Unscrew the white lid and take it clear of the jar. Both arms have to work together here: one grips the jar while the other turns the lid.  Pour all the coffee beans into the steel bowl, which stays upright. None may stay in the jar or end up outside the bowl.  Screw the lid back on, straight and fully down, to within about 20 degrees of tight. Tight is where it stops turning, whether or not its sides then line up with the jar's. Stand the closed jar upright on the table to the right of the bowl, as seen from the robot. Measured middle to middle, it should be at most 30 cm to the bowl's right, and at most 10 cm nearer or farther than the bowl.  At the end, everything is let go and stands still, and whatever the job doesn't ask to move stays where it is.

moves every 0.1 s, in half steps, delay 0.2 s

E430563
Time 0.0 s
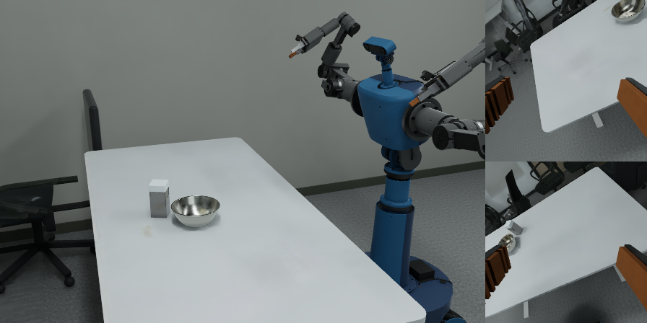C520 R550590845420551470494543590068 L621590614420553473498543590068 E498534

E430563
E471526
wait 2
B505499504
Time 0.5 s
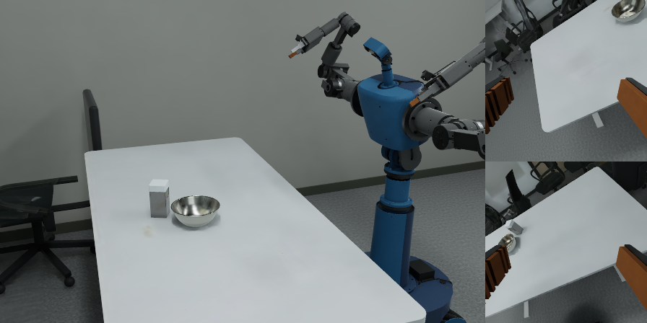C520 R550590845420551470494543590068 L621590614420553473498543590068 E486545

B510498508
B515497511
B518497514
B519496515
B519496515
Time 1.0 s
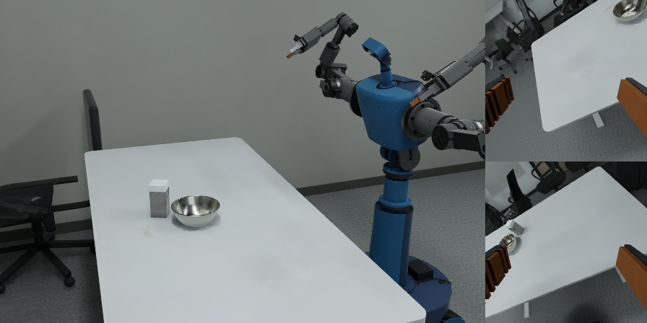C520 R546590843420551469493543590068 L620590612420553472497543590068 E486545

B519496515
B519496515
B518496515
B518496515
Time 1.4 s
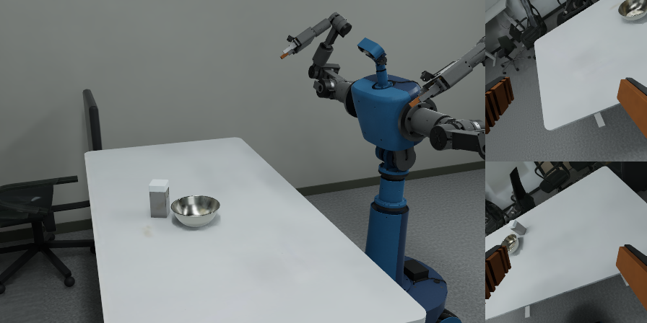C520 R539590839421551467491543590068 L620590611421553470495543590068 E486545

B518496515
B519496515
B519496515
B519496515
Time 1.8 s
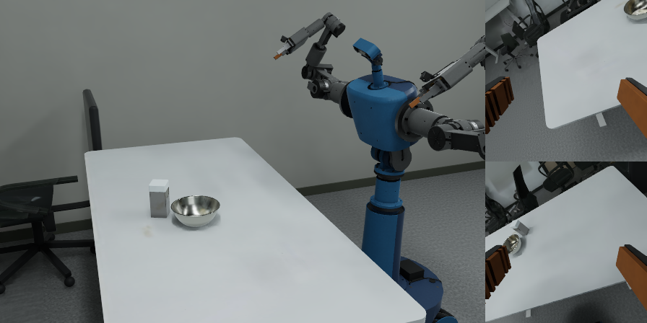C520 R532590834422551465488543589068 L619590608422553467492543590068 E486545

B519496515
B518496515
B518496515
B518496515
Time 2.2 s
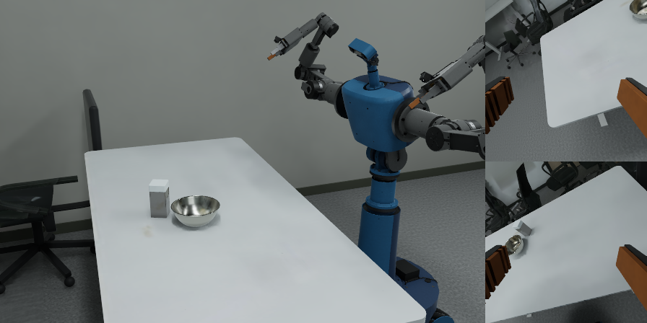C520 R525590830423551462485543589068 L619590606423553465489543590068 E486545

B519496515
B519496515
B519496515
B519496515
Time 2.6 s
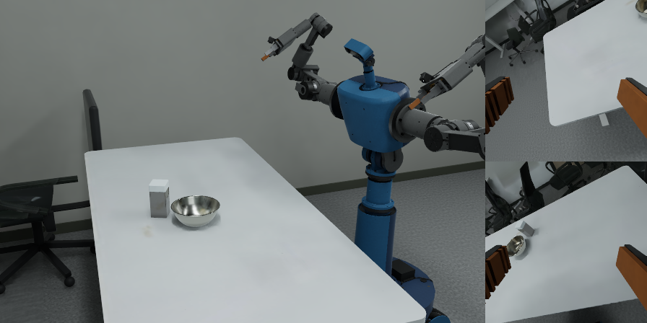C520 R518590825424551460483543588068 L618590604424553463487543589068 E486545

B519496515
B518496515
B518496515
B518496515
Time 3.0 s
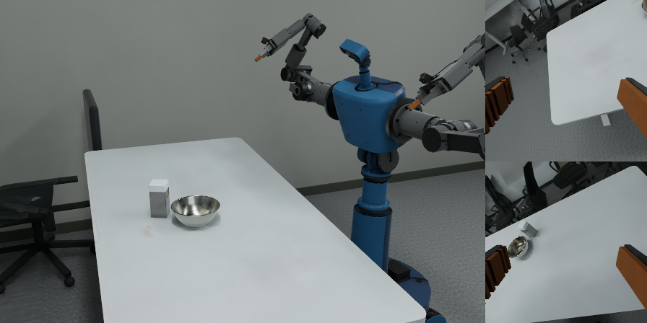C520 R511590819425551458480543588068 L618590602425553461484543589068 E486545

B518496515
B519496515
B519496515
B519496515
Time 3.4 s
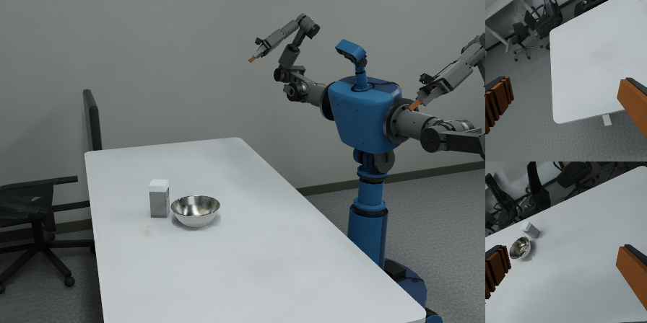C520 R504590814427551456477543587068 L618590600426553458481543588068 E486545

B519496515
B519496515
B519497515
B518497515
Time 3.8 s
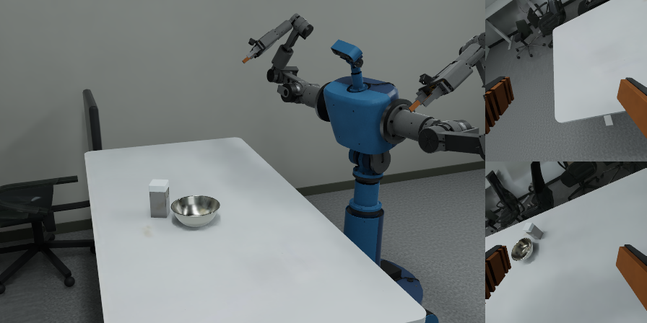C520 R497590808428551453475543586068 L617590597428553456478543588068 E486545

B518497515
B518497515
B519497515
B519497515
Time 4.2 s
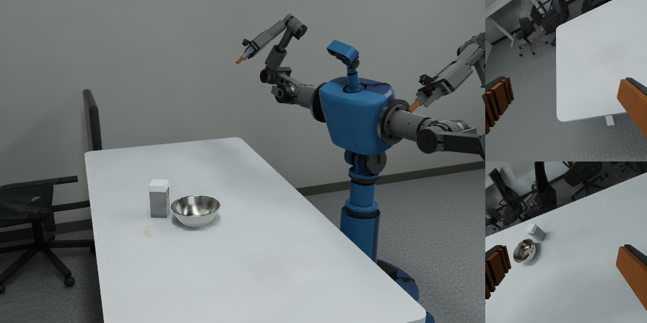C520 R491590803429551451472543586068 L617590596429553454476543587068 E486545

B519498515
B519498515
B519498515
B519497515
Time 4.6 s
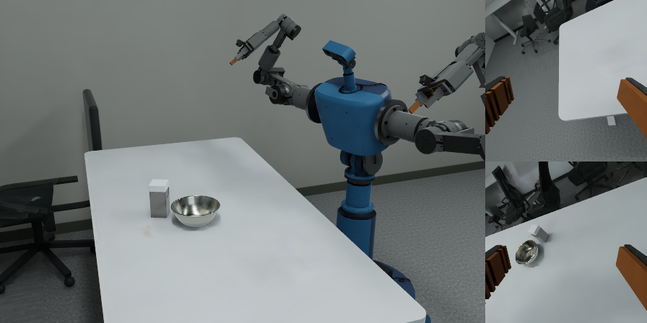C520 R485590797431551449470543585068 L617590594430553452474543586068 E486545

B519497515
B519497515
B519498515
B519498515
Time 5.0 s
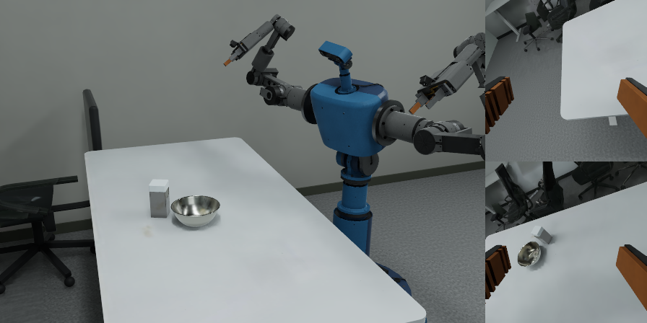C520 R479590790432551447467543584068 L617590591432553450471543585068 E486545

B519498515
B519497515
B519497515
B519497515
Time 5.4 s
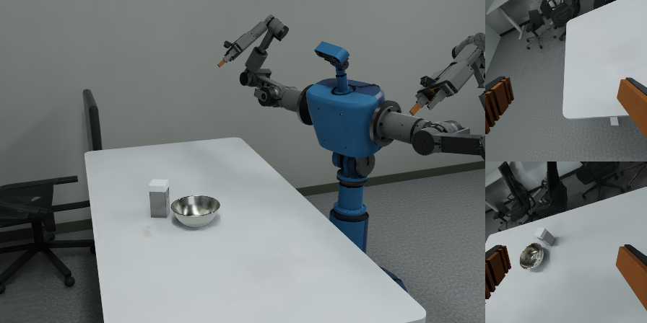C520 R473590784434551445465543583068 L617590589433553448468543584068 E486545

B519497515
B519497515
B519497515
B519497515
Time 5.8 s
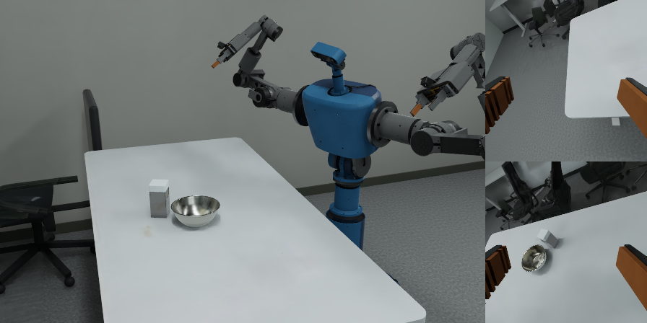C520 R467590778436551443462543582068 L617590587435553446466543583068 E486545

B519498515
B519498515
B519498515
B519497515
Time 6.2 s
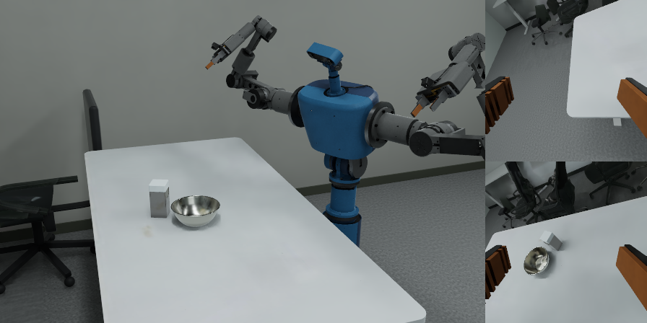C520 R462590771437551441460543581068 L617590585437553444464543582068 E486545

B519497515
B519497515
B519497515
B519497515
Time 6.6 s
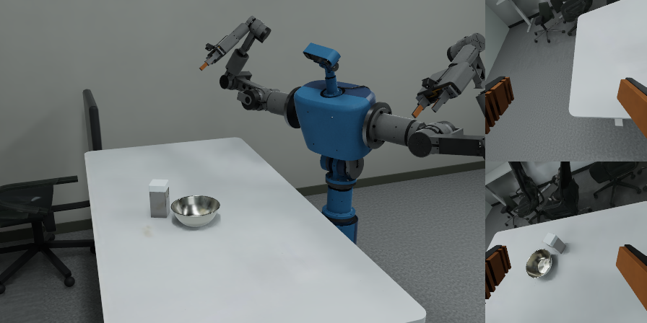C520 R456590763439551439457543579068 L617590582438553442461543581068 E486545

B519497515
B519497515
B519497515
B519497515
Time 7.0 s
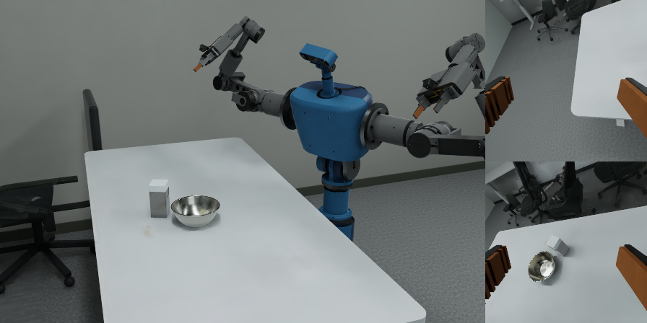C520 R452590757441551438455543578068 L618590580440553440459543580068 E486545

B519497515
B519497515
B519498515
B519498515
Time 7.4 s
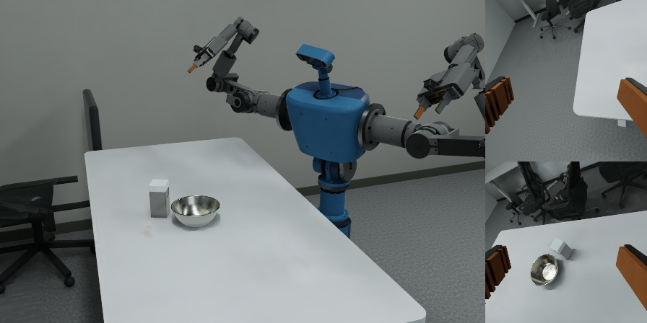C520 R447590750443551436453543577068 L618590578442553439456543579068 E486545

B519497515
B514498510
B509498506
hold
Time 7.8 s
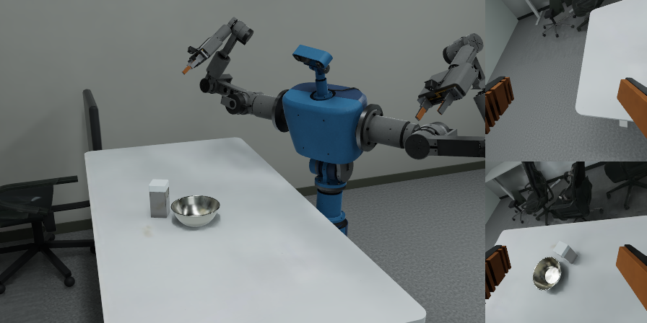C520 R442590742445551434451543575068 L618590576444553437454543578068 E486545

hold
hold
hold
R498500499
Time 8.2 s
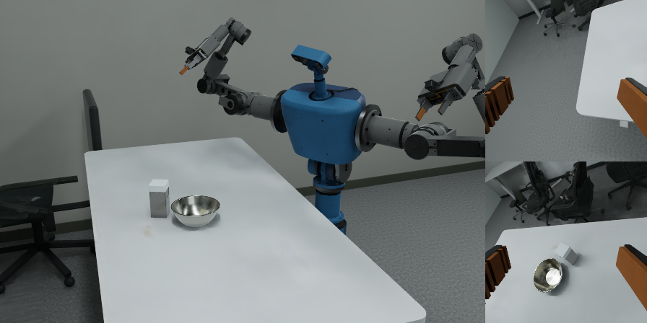C520 R441590741445551434450543575068 L618590575444553436453543577068 E486545

R495498494498504493500
R494498485496508485500
R488498476499510479500
R483498470498514473500
R477502460497518468500
R475506451498522463500
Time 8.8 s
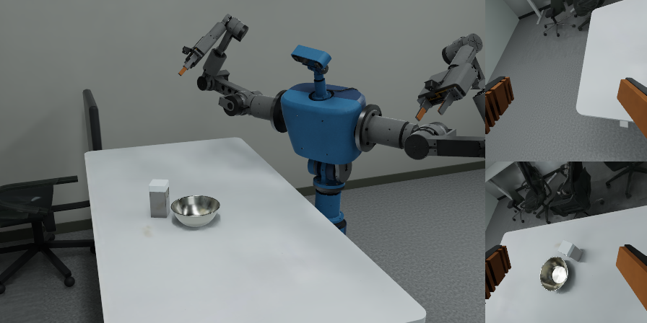C520 R439590737448557436461551577068 L618590575444553436453543577068 E486545

R472510441497528460500
R468516433497532458500
R465528423499534454500
R464538415502536454500
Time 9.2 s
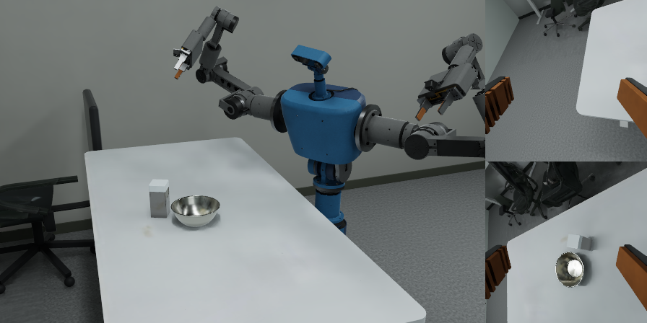C520 R433591726455569444493560580068 L618590575444553436453543577068 E486545

R465550411504540455500
R464564408503544457500
R467578405506548459500
R471592405509548459500
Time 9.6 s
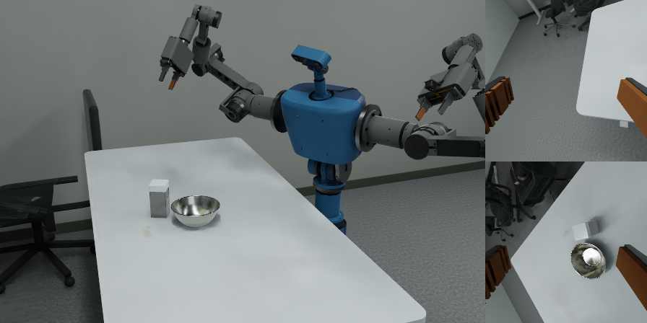C520 R426600709466583456537555575068 L618590575444553436453543577068 E486545

R477606407509548462500
R482616414511550466500
R489622422514548468500
R496626432515546471500
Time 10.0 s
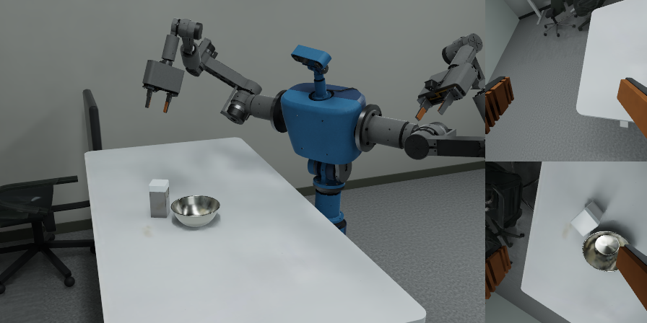C520 R420619690479593471576535555068 L618590576444553436453543577068 E486545

R503626440515546476500
R509622452516542479500
R515616461515536481500
R516606469514532485500
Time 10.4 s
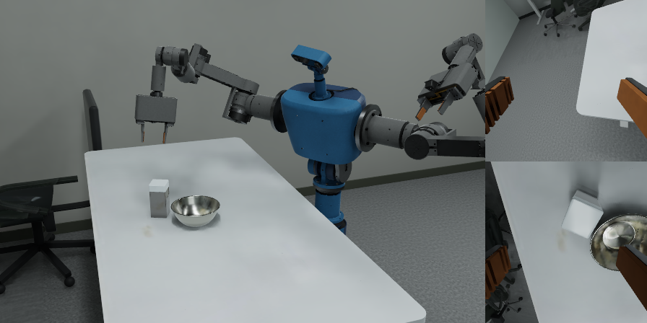C520 R419645676490599486596513525068 L618590576444553436453543577068 E486545

R517592478513528490500
R515574484510522493500
R513554490508516493500
R509532494504510495500
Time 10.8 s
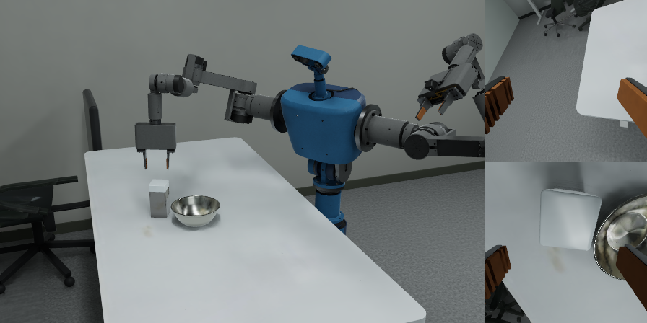C520 R422665670498600497600502503068 L618590576444553436453543577068 E486545

R502514497
R498504499
hold
hold
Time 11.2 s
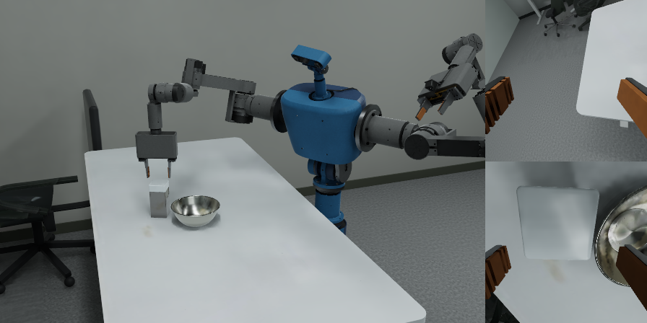C520 R423671669501600499600499496068 L618590576444553436453543577068 E486545

hold
R495508504
R491518508502502501500
R492524507502504501500
R496526505
R500528507
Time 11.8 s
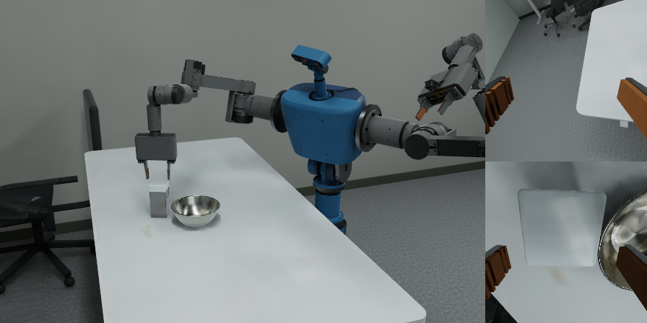C520 R422673669500600500600500496068 L618590576444553436453543577068 E486545

R500528507
R500520507
R501518506
R499522504
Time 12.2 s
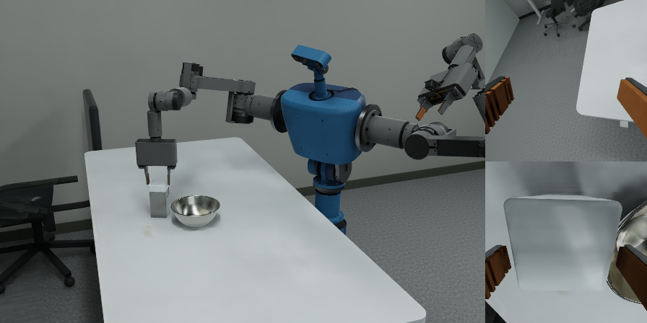C520 R422679671500600500600500495068 L618590576444553436453543577068 E486545

R498514503500502500460
R499504502500502500460
R500500500500500500460
R500500500500500500460
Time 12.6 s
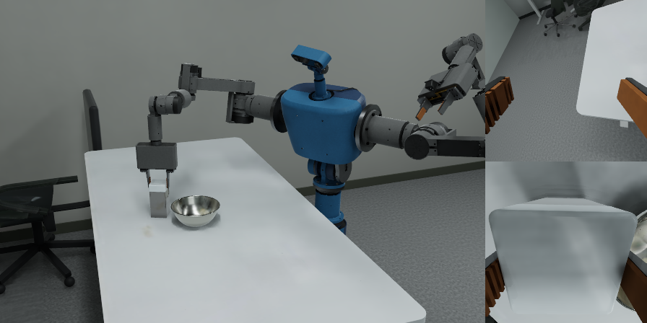C520 R422682671500600500600500494059 L618590576444553436453543577068 E486545

R500502500500500500460
R499490502
R499480504
R498470509
R496460512
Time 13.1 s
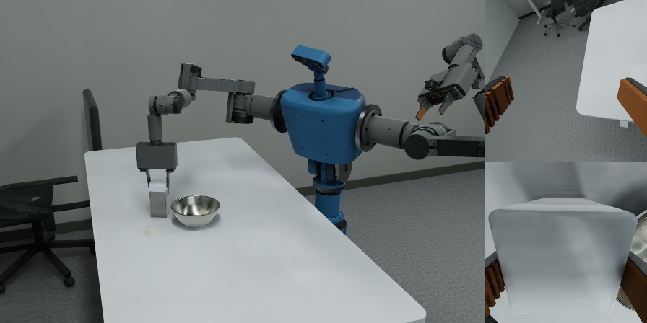C520 R422681672500600500600500494059 L618590575444553436453543577068 E486545

R495458516
R495458516
R496476509
R499494502
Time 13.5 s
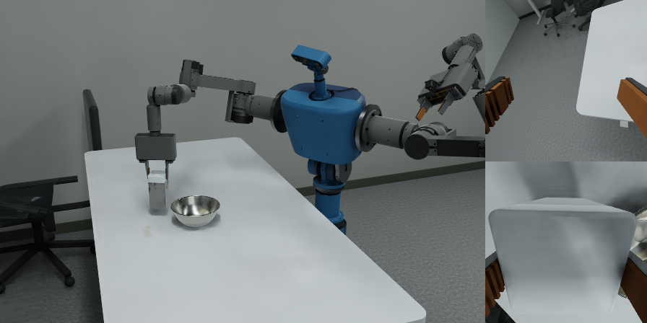C520 R421673674500600500600500494059 L618590575444553436453543577068 E486545

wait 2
B501500494
B501499489
B501498484
B501498482
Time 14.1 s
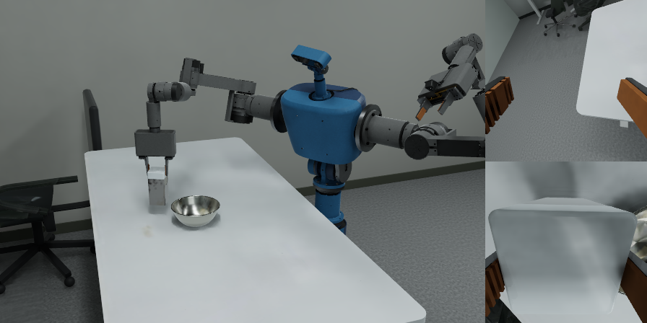C520 R421671675500600500600500494059 L618590575444553436453543577068 E486545

B500497480
B500497480
B500496480
B500496480
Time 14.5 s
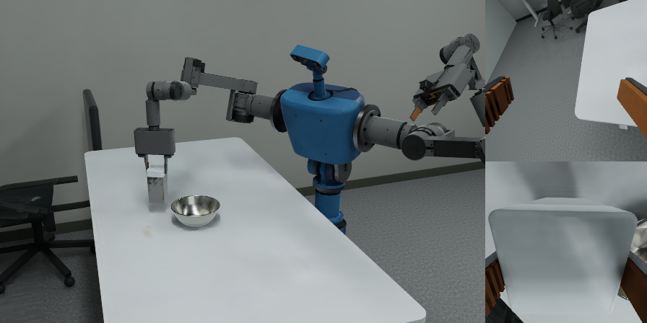C520 R419671680500600500600500491059 L613590574442553438456543579068 E486545

B500496480
B500497480
B500497480
B500497480
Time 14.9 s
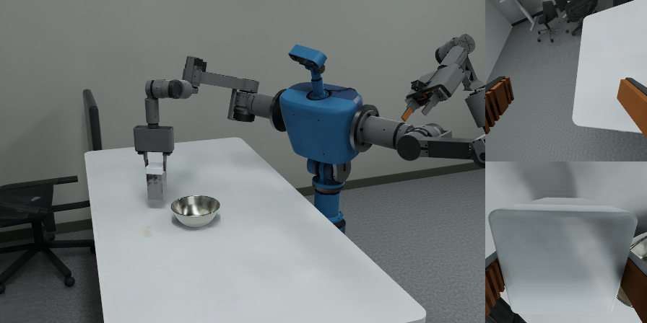C520 R417671687500600500599500487059 L607590574440553441459543580068 E486545

B501496480
B501496480
B501496480
B500496480
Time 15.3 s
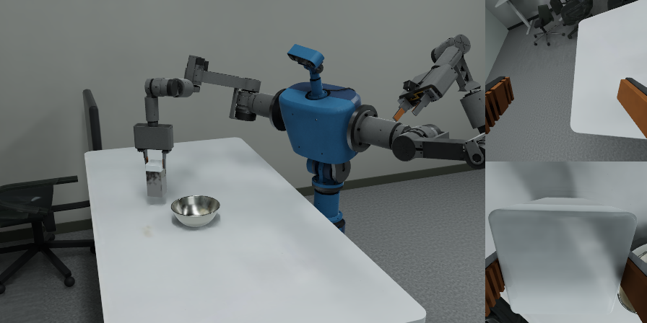C520 R416671694500600500599500483059 L601590574437553443462543582068 E486545

B500497480
B500497480
B500497480
B500496480
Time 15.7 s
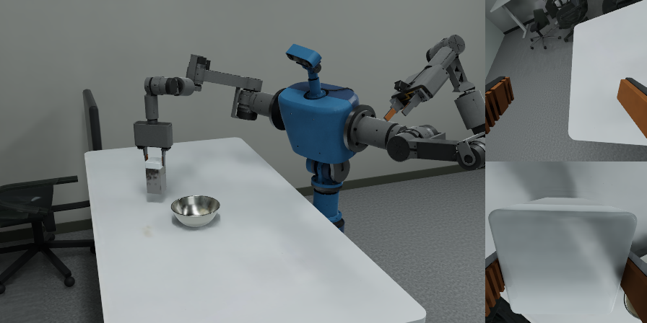C520 R415671701500600500598500479059 L595590573435553445465543583068 E486545

B501496480
B501496480
B501496480
B500497480
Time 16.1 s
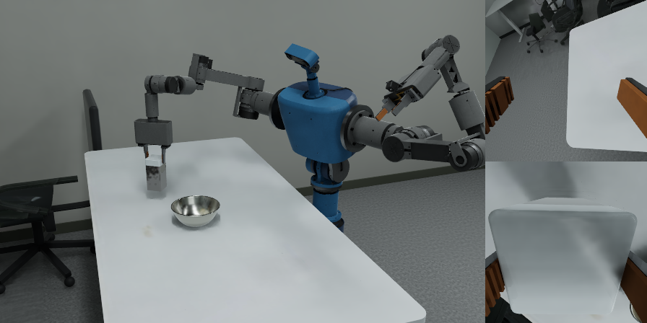C520 R413671708500600500597500475059 L589590573433553448469543585068 E486545

B500497480
B500497480
B500497480
B500496480
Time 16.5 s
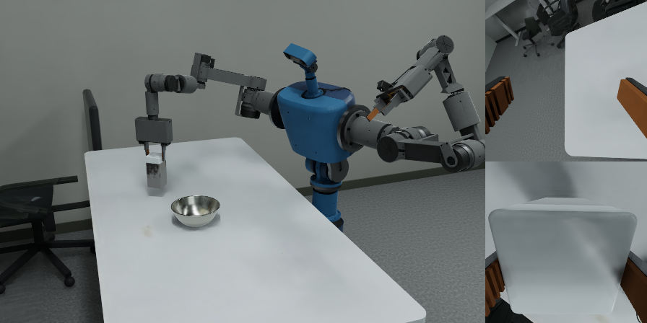C520 R413671715500600500596500472059 L582590574431553451472543586068 E486545

B500496480
B501496480
B501497480
B501497480
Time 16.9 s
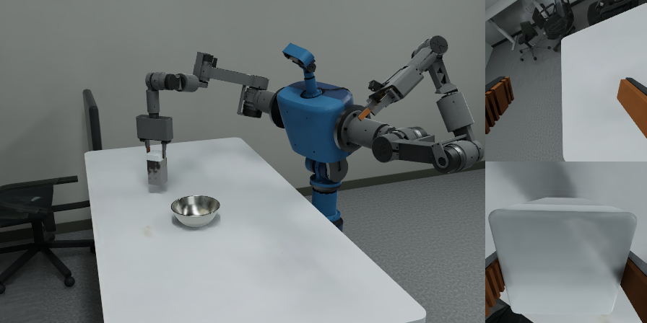C520 R412671722500600500595500468059 L576590574429553453475543587068 E486545

B500497480
B500496480
B500496480
B500496480
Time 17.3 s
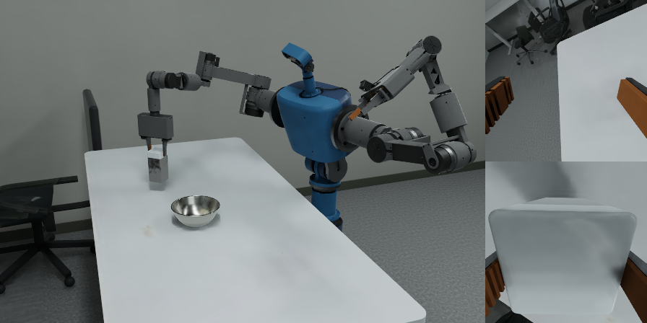C520 R412671729500600500593500464059 L570590575427553456479543588068 E486545

B501497480
B501497480
B501497480
B501497486
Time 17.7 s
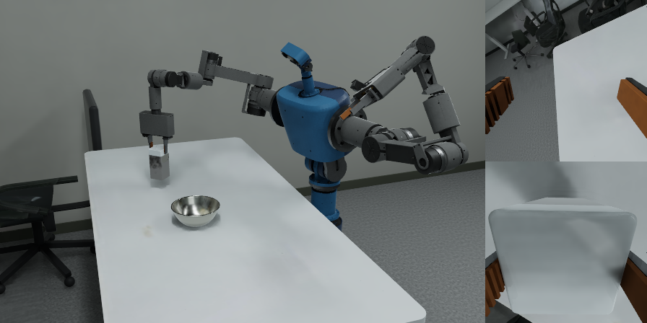C520 R412671738500600500592500460059 L563590576426553459483543588068 E486545

B501498492
hold
hold
hold
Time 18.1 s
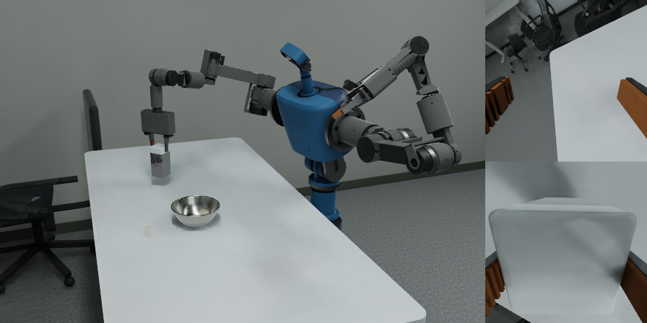C520 R412671742500600500591500458059 L559590577425553461485543589068 E486545

hold
R515494477
R555480422498496501490
R606466365496492501490
R647462341496490499490
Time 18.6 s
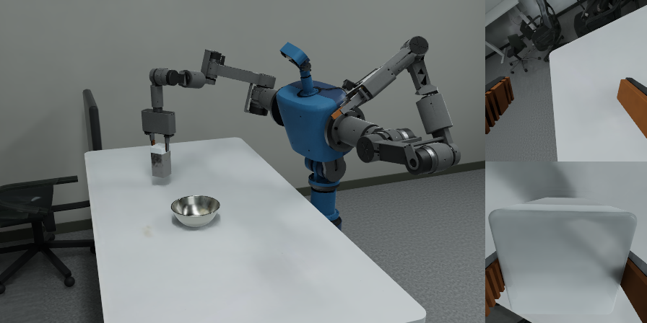C520 R415670739500600500590500457059 L559590577424553462485543589068 E486545

R666468355500490500490
R654480391504492501490
R604490437504494501490
R541498478
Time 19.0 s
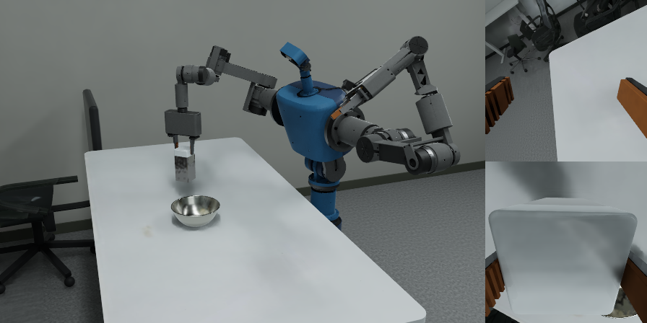C520 R445663710501600499592499462059 L559590577424553462485543589068 E486545

R507500498
hold
hold
hold
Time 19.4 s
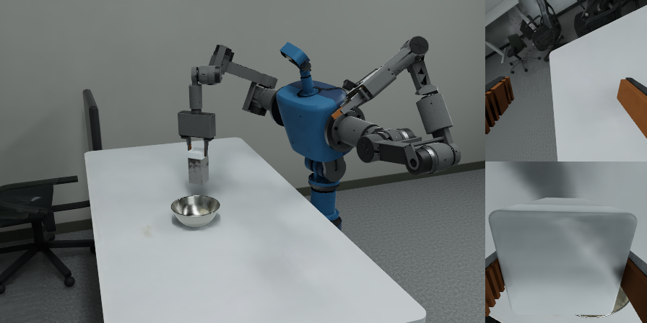C520 R454663704501600500593499464059 L559590577425553461485543589068 E486545

L499500498
L490498493495500496500
L475496485488500492500
L461496477480502488500
L450498471473502484500
L436498468468504481500
L422502466463508477500
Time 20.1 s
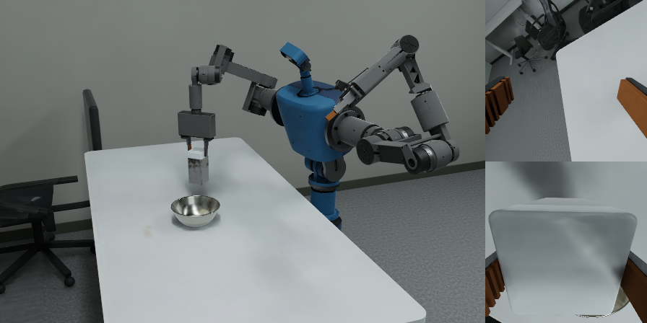C520 R454663704501600500593499464059 L551589573429553455490556582068 E486545

L410508466458512472500
L396514471453516468500
L381524479450520465500
L370536491444526462500
